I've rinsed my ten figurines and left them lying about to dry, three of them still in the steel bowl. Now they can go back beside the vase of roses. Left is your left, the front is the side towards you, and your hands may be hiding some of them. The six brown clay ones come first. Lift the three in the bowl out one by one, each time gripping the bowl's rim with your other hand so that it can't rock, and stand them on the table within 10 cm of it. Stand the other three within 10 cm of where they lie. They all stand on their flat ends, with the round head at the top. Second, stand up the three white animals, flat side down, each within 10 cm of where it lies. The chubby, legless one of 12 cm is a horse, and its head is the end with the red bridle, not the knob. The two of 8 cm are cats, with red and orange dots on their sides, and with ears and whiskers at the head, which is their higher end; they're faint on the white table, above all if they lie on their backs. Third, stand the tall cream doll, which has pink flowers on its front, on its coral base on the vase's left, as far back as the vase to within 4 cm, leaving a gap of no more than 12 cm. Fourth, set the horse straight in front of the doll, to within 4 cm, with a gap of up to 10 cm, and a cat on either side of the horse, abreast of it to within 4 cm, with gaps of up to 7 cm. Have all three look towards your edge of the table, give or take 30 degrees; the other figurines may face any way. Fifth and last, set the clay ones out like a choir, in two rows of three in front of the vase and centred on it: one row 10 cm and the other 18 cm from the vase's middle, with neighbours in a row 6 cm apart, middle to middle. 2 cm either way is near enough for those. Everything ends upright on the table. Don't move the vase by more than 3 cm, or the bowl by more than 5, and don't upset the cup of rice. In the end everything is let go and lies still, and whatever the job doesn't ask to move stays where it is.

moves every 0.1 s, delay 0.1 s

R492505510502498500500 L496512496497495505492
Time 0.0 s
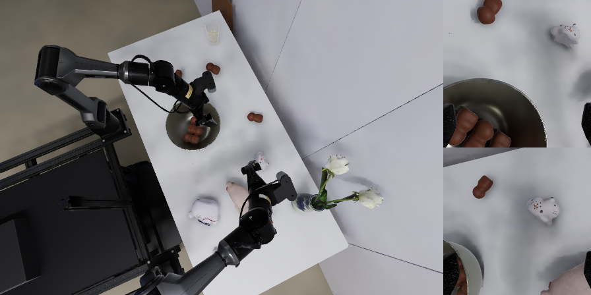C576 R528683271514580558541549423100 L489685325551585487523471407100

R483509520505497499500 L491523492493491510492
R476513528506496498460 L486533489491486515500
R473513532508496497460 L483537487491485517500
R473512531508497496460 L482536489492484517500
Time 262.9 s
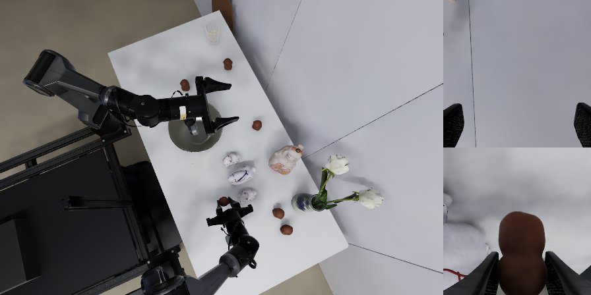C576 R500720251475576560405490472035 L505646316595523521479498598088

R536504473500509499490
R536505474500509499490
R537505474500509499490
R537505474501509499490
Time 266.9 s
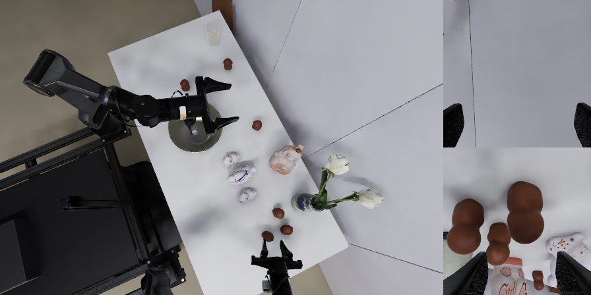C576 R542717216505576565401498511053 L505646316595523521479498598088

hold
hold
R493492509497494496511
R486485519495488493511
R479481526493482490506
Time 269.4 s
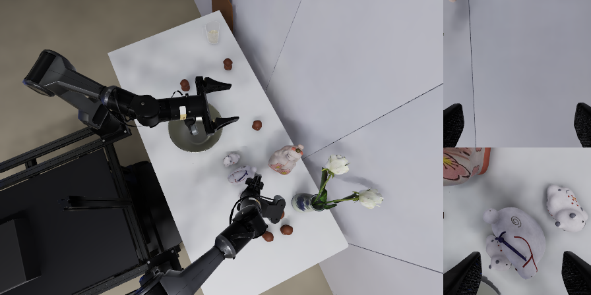C576 R522701262511591539473541413063 L505646316595523521479498598088

R512508540497479482500
R512509541497479481500
R511510543497478481500
R511511544496478481500
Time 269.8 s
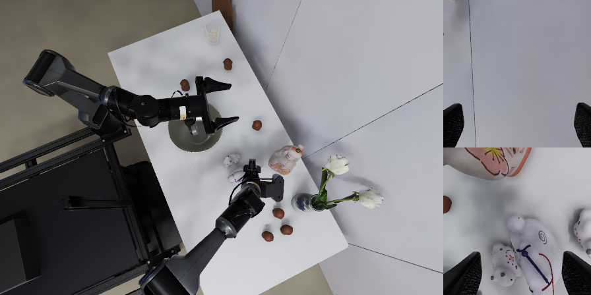C576 R525703273518591538500539408063 L505646316595523521479498598088

R510512545496478481500
R509513546497478481500
R508513547497478482500
R506514548497478482500
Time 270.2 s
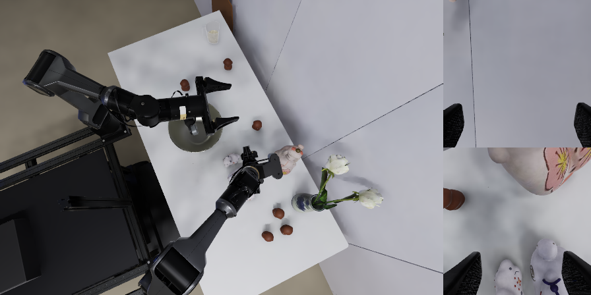C576 R528707284524589538524533409063 L505646316595523521479498598088

R504515548497477482500
R502516549498477481500
R500517549498477481500
R499517546498479482500
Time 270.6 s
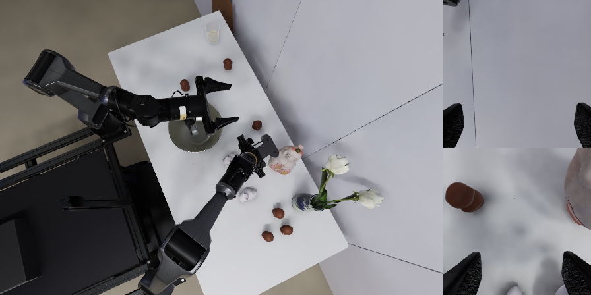C576 R530712299531586541552521417064 L505646316595523521479498598088

R497515541499481485500
R497513535499484487500
R497508526500488491500
R496506523500490492500
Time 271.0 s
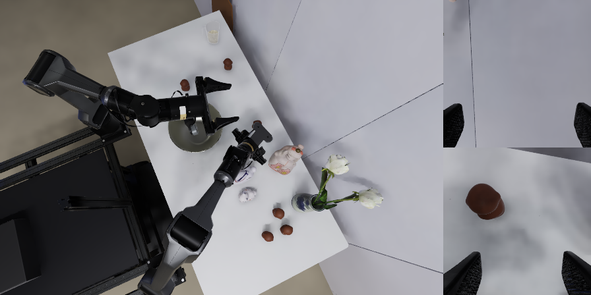C576 R530718309535583544567510427064 L505646316595523521479498598088

R496506521501490493500
R495506521501491493500
R495506520501491493500
R495506519501492494500
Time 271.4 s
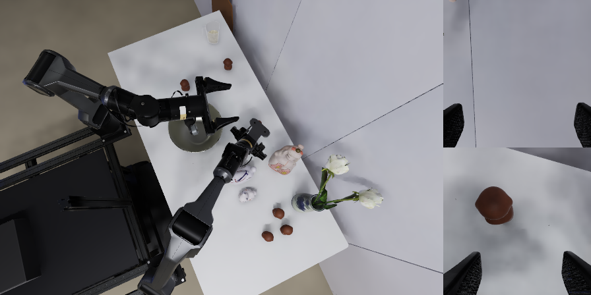C576 R530720313536582545573506432064 L505646316595523521479498598088

R495505518501492494500
R495505518501492495500
R495504518501492495500
R495503515502494496500
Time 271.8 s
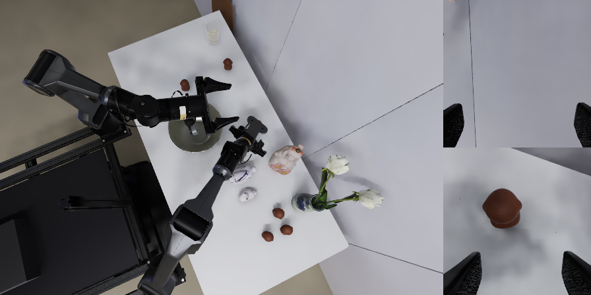C576 R529721315537581546576502435064 L505646316595523521479498598088

R495502513502495497500
R495501511502496497500
R495501510502496498500
R495501510502496498500
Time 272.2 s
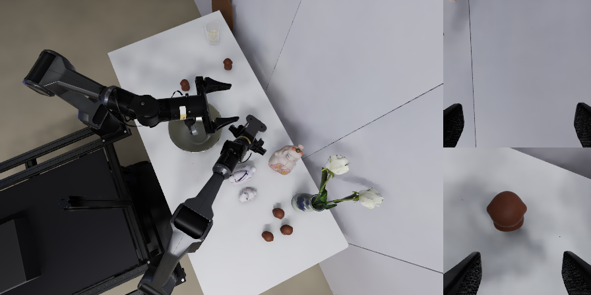C576 R529722316537580547578501437064 L505646316595523521479498598088

R495501509502497498500
R496501508502497499500
R497501505
R499501502
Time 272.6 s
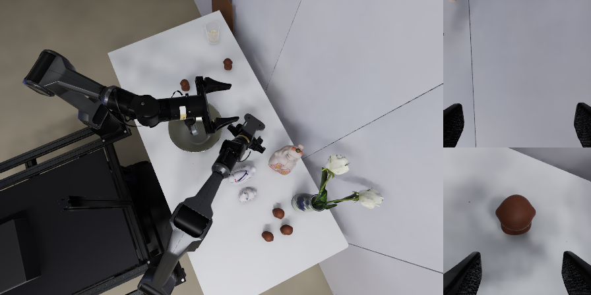C576 R528722318537579549579501439064 L505646316595523521479498598088

hold
hold
hold
R508500509506501496500
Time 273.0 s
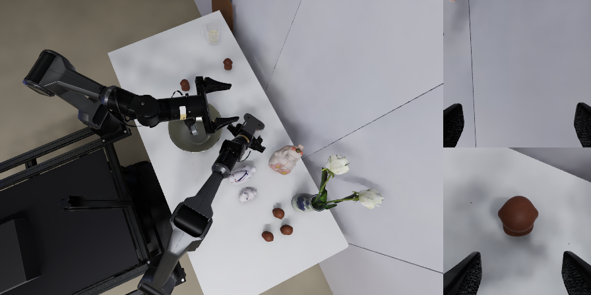C576 R528722319537579550580501440064 L505646316595523521479498598088

R516500518512501491500
R518504525513501491500
R516508526511499493500
R514510521507499497500
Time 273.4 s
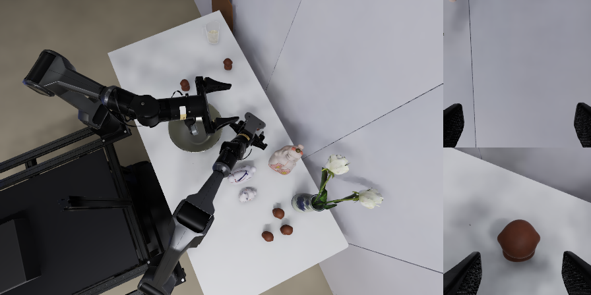C576 R532724325543570557580501440064 L505646316595523521479498598088

R512510517504499499500
R511507510
R509505506
R508503501500501500491
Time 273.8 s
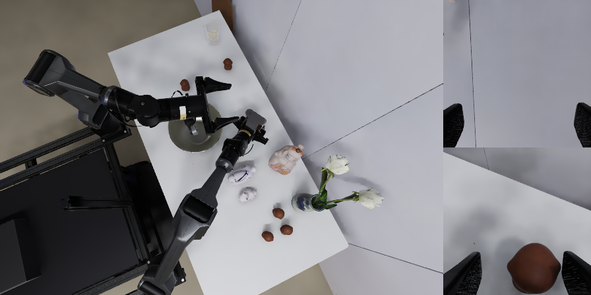C576 R534727331542566562581503442064 L505646316595523521479498598088

R507502498499502500491
R506501495498502500495
R506501495
R506501494
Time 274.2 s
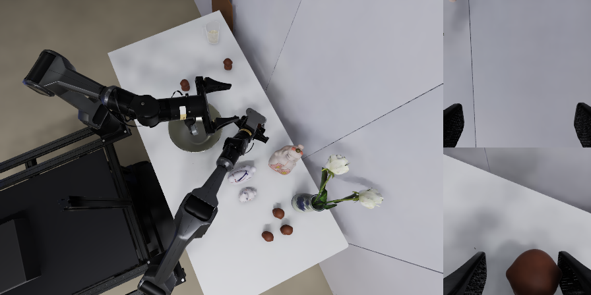C576 R534728332542566563582503442056 L505646316595523521479498598088

R506501495
R505501495499501500460
R504501497499501500460
R502500498500501500460
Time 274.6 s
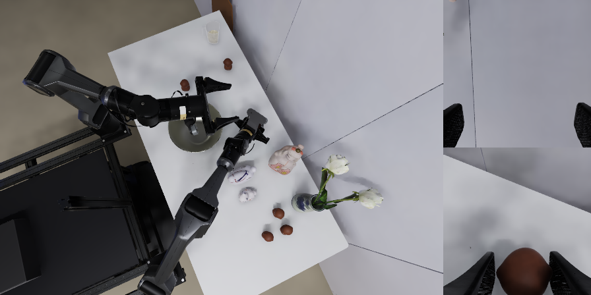C576 R535728332543567561581502441041 L505646316595523521479498598088

R500500499500500500462
R500500499500500500462
R500501500500500500462
R500485499
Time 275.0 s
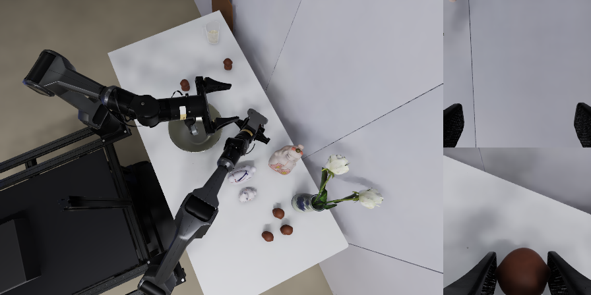C576 R536728331543567561581502441039 L505646316595523521479498598088

R500470499
R499472499
R500476502
R501480504503499499490
R500485504
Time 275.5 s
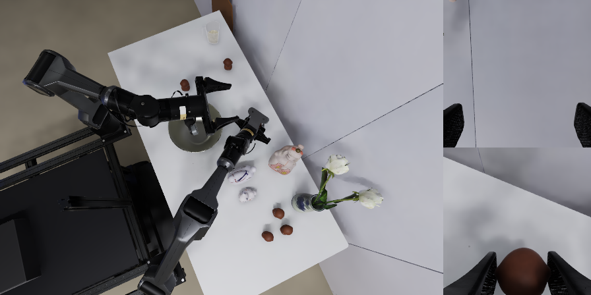C576 R535724330542569559580502441039 L505646316595523521479498598088

R501486504
R501485504503500499490
R501487503
R500490502
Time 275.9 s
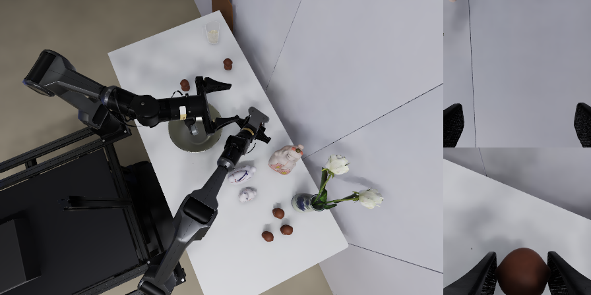C576 R535723331542568560581502441039 L505646316595523521479498598088

R500495502
hold
hold
hold
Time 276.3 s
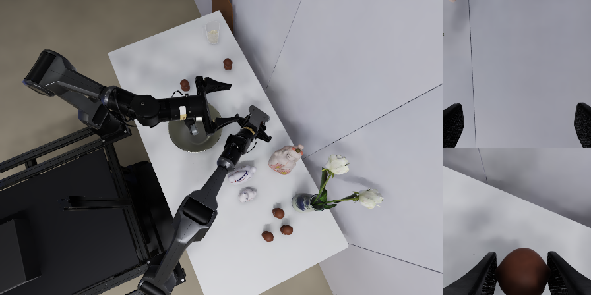C576 R536721331543567561581502441039 L505646316595523521479498598088

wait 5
R496494489498499502490 L507508509493499500500
R492486478497499504490 L514517518485498500500
R487480469496498506490 L518525525478497501473
R486477465497498506490 L518530525475498501473
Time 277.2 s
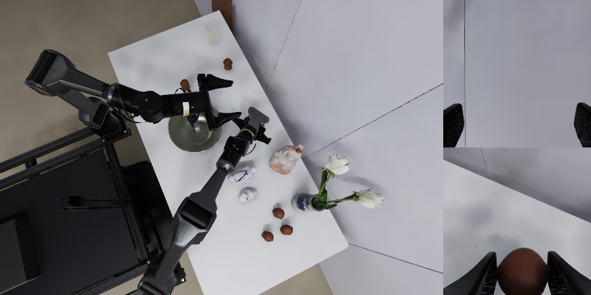C576 R534718327540569560581503442039 L508649320594525522476505597081

R484478464498498506490 L516531526474497501486
R483481463498498506490 L514531526474497501500
R483483463500498505490 L512530527474496501500
R484483463501498505490 L510530528474496500500
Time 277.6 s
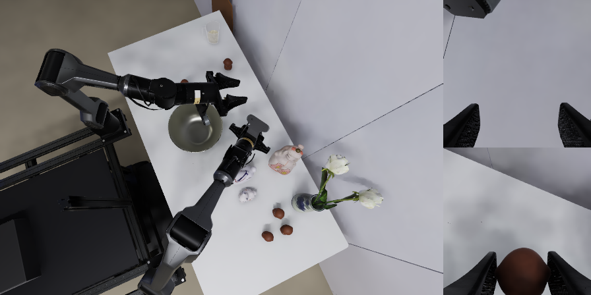C576 R529710316535573559582507443039 L513658330593531518472530591061

R487484463504499502490 L508530529474495500500
R489483463505501500490 L507530529474495500500
R497485462507504497490 L505529529474494501500
R503487461507506494490 L503528530474494501500
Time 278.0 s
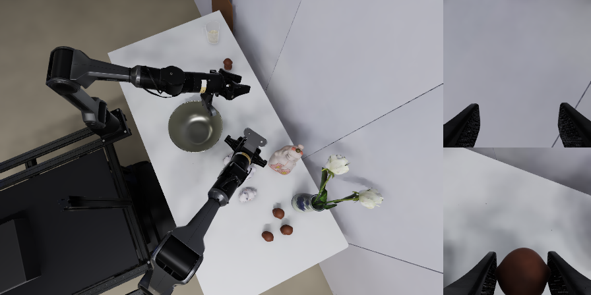C576 R524704304532572562582511444039 L516666340592536516466554577061

R511491460507509493490 L501528530474493501500
R516494460506512492490 L499529531474493500500
R520499461505515492490 L498529531474492500500
R522502461504516493490 L497529531475492500500
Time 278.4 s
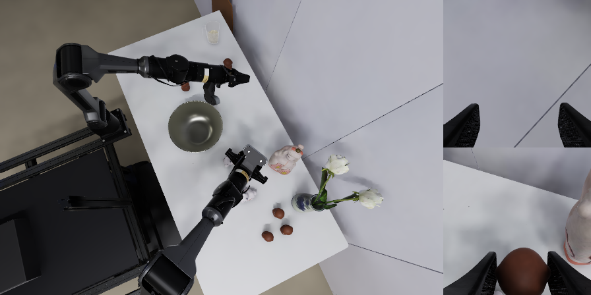C576 R527701291543564563577510437039 L516675351590541513459571557061

R525506462502518495490 L495529530476492500500
R526509463501519497490 L494528529475491500500
R526513464500520498490 L492528529475491500500
R526517464499520499490 L492529528476490501500
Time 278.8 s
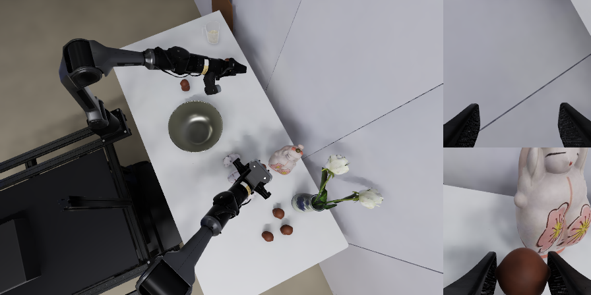C576 R535702280558560556564508424039 L514684362589545512454582534061

R524523465498520501490 L490529527476491501500
R523530466497521503490 L490530526476491501500
R520534465495521504490 L490529524475491500500
R518535464495520504490 L490528522475491499500
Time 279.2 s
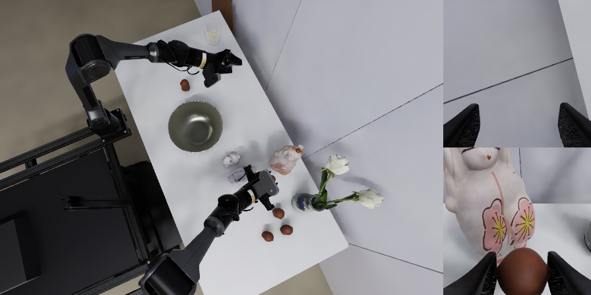C576 R543707270569559541546508412039 L511693372587549511451587507061

R515534464494519504490 L491526519474491499500
R513534463494519504490 L491524518474491498500
R509536469494515504490 L492522516473491498500
R506538475495512504490 L492520515474491497500
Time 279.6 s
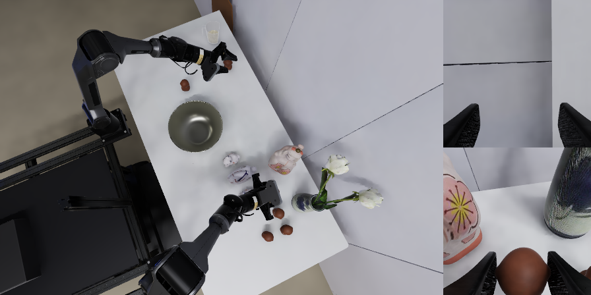C576 R548716259574563523526504404039 L508701380586551507452585479061

R503530484497507503490 L492519515474491497500
R501521491498504502490 L493517514475492496500
R500514496 L494515514474491496500
R499512497 L494513514475491496500
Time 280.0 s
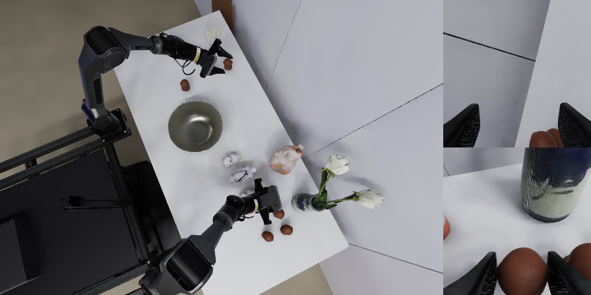C576 R549724254574566515519501402039 L504708385586551503456576453061

R499512498 L494511514474491495500
R499511498 L494511513475492495500
R499510498499500500514 L494511512475492495500
R499508498499500500509 L494510512474492495500
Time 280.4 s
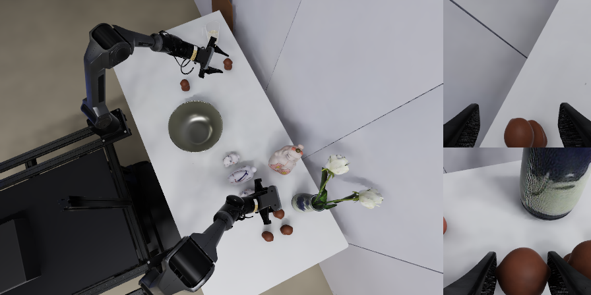C576 R549726254574566515518501402039 L502713389587549499463564433061

R495498497499501501507 L494509512474492494500
R491490496 L493509512474492494500
R487482495 L493507510477493495500
R484479496 L495504509480493495500
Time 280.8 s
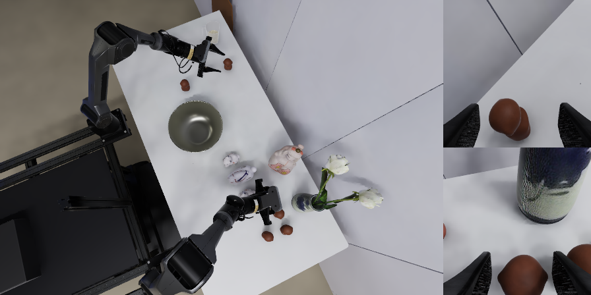C576 R550723253575565514517501401048 L499718394589545494473542413061

R483483498 L497501507483494495500
R484490499499498503500 L499500505487496496500
R488498499499498503500 L497501506486496496500
R490504500499498503500 L496501507485495495500
